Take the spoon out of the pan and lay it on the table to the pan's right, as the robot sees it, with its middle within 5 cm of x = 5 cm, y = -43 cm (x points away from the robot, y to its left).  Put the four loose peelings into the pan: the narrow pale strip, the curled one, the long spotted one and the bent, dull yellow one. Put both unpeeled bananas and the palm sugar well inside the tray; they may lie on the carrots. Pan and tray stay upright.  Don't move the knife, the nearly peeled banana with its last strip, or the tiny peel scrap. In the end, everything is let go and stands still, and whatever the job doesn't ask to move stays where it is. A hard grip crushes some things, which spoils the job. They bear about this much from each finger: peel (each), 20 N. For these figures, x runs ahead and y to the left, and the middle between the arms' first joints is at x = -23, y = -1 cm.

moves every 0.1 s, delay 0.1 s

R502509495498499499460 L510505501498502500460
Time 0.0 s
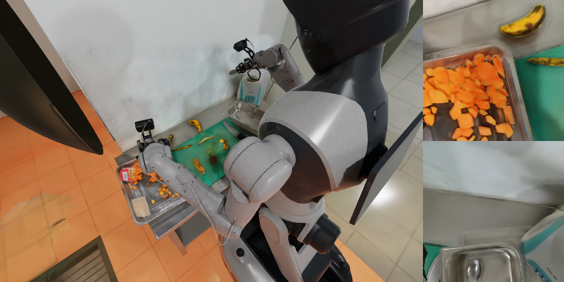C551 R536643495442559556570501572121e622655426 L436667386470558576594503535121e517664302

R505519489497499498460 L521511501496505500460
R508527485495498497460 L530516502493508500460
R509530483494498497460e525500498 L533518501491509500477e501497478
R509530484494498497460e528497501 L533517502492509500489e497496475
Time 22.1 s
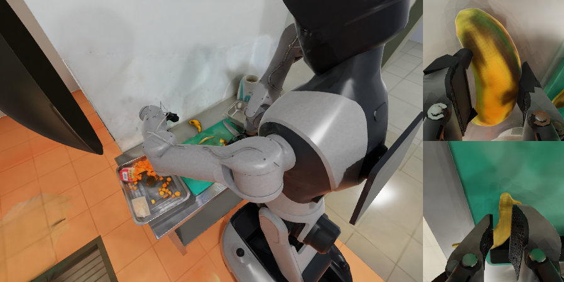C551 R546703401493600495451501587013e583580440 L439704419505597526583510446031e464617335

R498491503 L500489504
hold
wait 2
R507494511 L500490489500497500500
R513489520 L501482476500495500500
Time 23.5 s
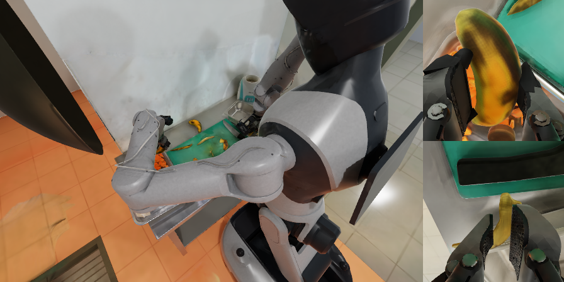C551 R557690419493600495450500587013e604565444 L440690394498596527594511468031e457608303

R515494525 L501497464500489500500
R516495526 L502497464500490500500
R515498526 L501499464500490500500
R515500526 L501500464500490500500
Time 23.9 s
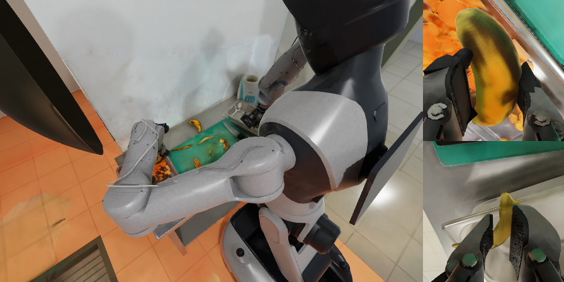C551 R564688428493600495450501586013e615564446 L440689380494596527598511484031e458604289

R515501526 L501501464500490500500
R514506526 L501504464500490500500
R513511525 L502507463500490499500
R514513523 L502507463500490499500
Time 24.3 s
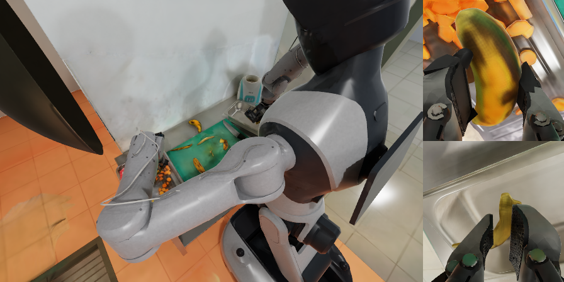C551 R569690438492600495450500587013e621565446 L440690365490596526599511499031e462599278

R513519518e510516508 L501510465499489500500
R510524515e505520509 L502514466499489500500
R509525511 L503516467500491499500
R506515507 L502510479500495499500
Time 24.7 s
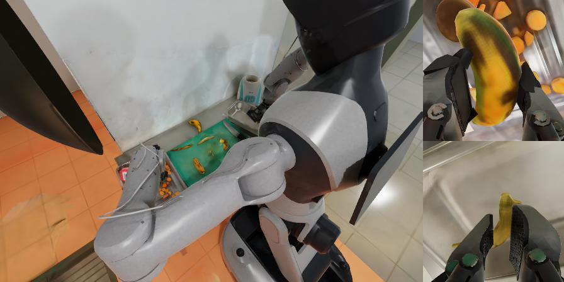C551 R573697445492600496450500587013e624570449 L440694351486596524598511515031e466596270

R504515504 L501511485499495500500
R502517503 L501514488500494500500
R503517503 L502516485500494499500
R502512502 L500511489500496500500
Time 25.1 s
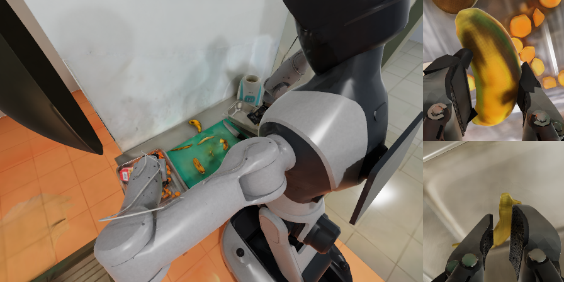C551 R575704447492600495451500587013e623574451 L440699345484596523597510523031e467594268

R501510502 L499510493499497500500
R500509501 L500510497
R499508501 L500510498500498500500
R499506501 L500508498
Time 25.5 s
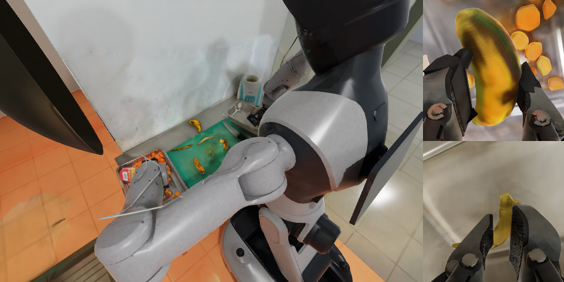C551 R576707447492600495451501587013e621577451 L440703343483596522596510527031e467595268

R499506501 L500508498
R499506501 L500508499500499500500
R499505501 L500506498
R499504501500499500515 L500504499500499500522
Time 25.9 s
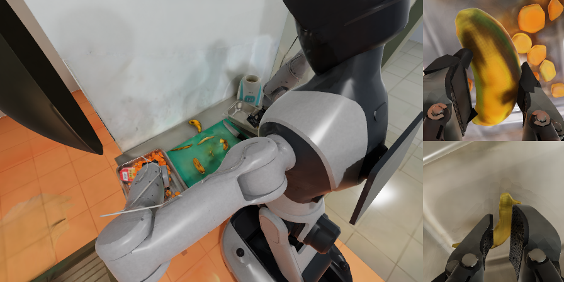C551 R576710447492600495451501587013e620579452 L440706342483596521595511528031e466596269

R499503501500499501515 L500503500500499500522
R499502500500500501510 L500502500500500500514
hold
hold
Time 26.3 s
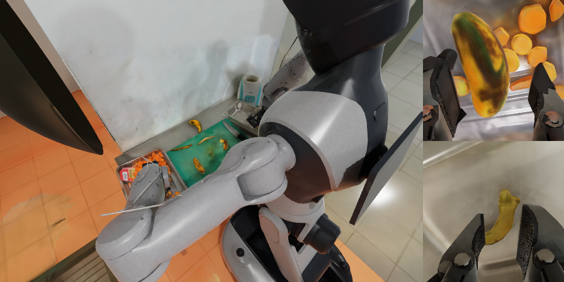C551 R575710447492600495450500587027e620579452 L440707342483596521595511529052e466596269

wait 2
R498486500
R496471499
R482461496
R471458493500499502500
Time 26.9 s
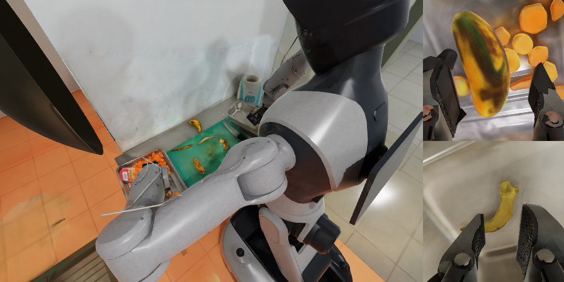C551 R574704447492600495451501587027e621575451 L440707342483596521595511529052e466596269

R464469491500498502500
R464481492500499502500
R466488491e483500499
R466493490500498501507
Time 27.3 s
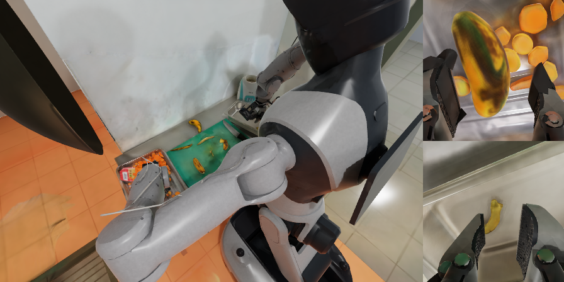C551 R561693443490599494451500587027e617570449 L440707342483596521595511529052e466596269

R465497488499499501507
R465498489
R465501489
R464503489500498501500
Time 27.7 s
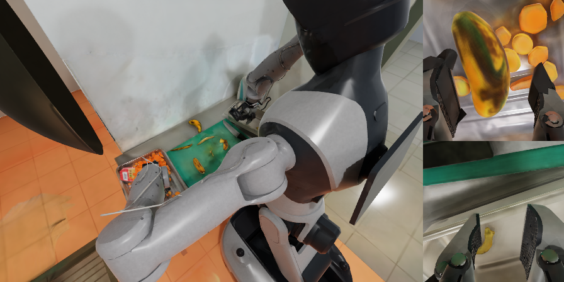C551 R547691439489599493451501587033e608572448 L440707342483596521595511529052e466597269

R465504488
R465505488
R465506488
R466507488500499501500e476517495
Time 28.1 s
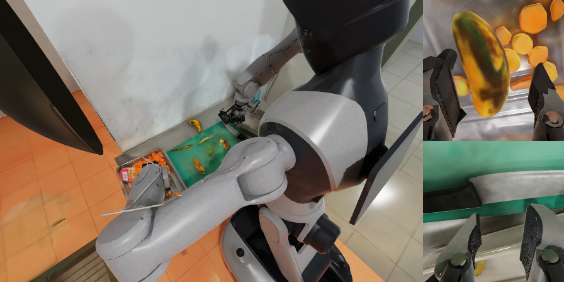C551 R533692435488599492450501587033e597576446 L440707342483596521595511529052e466597269

R466508488e477518494
R465509487499499501500
R465509487
R466510487499499501500
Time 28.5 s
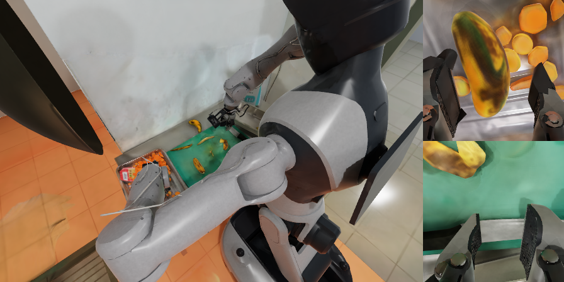C551 R519696431487599492450500587033e587582443 L440707342483596521595511529052e466597269

R466511487
R468511487
R480506491
R483505492500499501500e483503486
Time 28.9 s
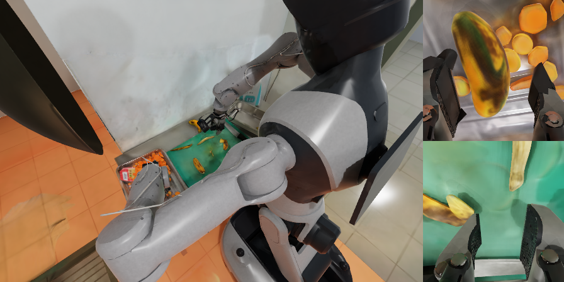C551 R507699427486599491450501586033e577589438 L440707342483596521595511529052e466597269

R481506493e482503484
R482506494
R486505495
R490505495
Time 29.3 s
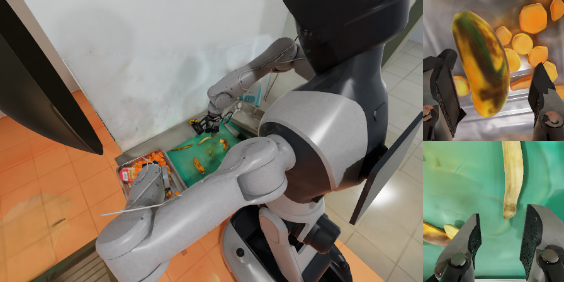C551 R500701425485598491450500586033e572591433 L440707342483596521595511529052e466597269

R491504495
R492504495e491501490
R492503496e491499490
R493502498
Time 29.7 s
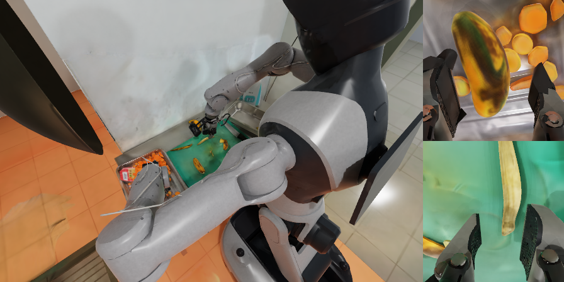C551 R497703423485598491450501586033e569594430 L440707342483596521595511529052e466597269

R492502498500499501500
R494503497
R497502498
hold
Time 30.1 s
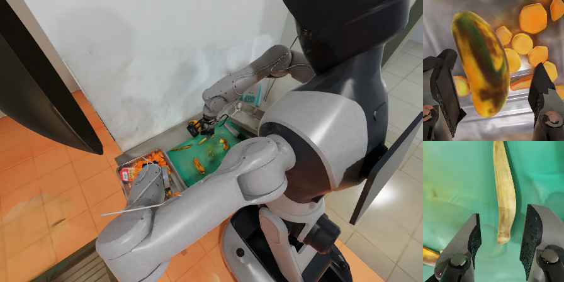C551 R494704423484598490449500586033e567595428 L440707342483596521595511529052e466597269

hold
hold
R499503500
R498505502500498500500
R498505502
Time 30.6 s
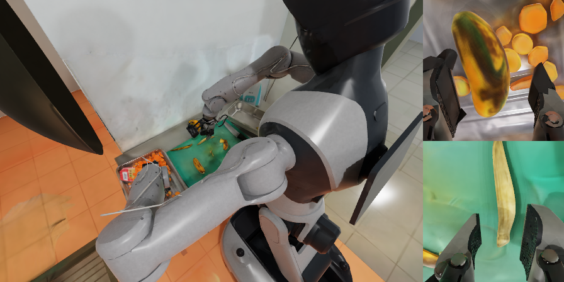C551 R494704423485598490449500586033e566596428 L440707342483596521595511529052e466597269

R498505501
R499506500500498500500
R499506500
R499506500
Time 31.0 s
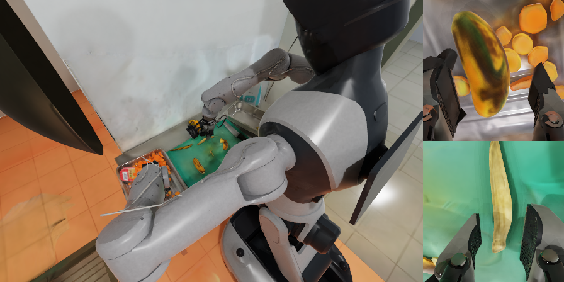C551 R493707424485598490447500585033e566598427 L440707342483596521595511529052e466597269

R500507500e496502494
R500506499e496500495
R500503500
R499502500
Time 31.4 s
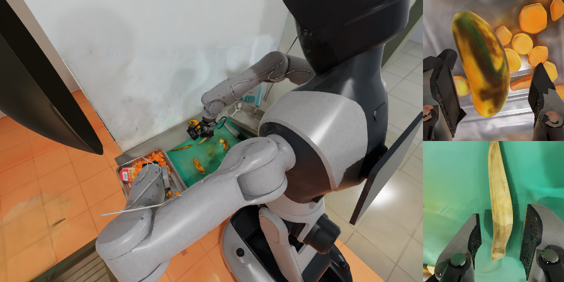C551 R493709424485598490446500584033e565599425 L440707342483596521595511529052e466597269

R500504499
R500504499
R500504499
R500504500
